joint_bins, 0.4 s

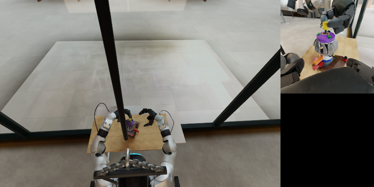R joints -62 -38 38 41 28 17 31, 398 -64 228, -27 93 -25, 96 28 1, 88, tips -32 25 124, -34 126 124, -58 39 54. L joints -72 36 -40 34 -35 29 -35, 369 24 276, -46 -84 -28, 88 -47 -4, 15, tips 12 70 124, 12 88 123, 46 35 50. Camera -75 -17 1056, 66 -4 -75, -5 -100 1

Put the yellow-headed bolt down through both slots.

128 128 128 128 128 128 128 247 128 128 128 128 128 128 128 128 128 133 127 128 128 129 124 130 0 128 128 128 128 128 128 128 128 128
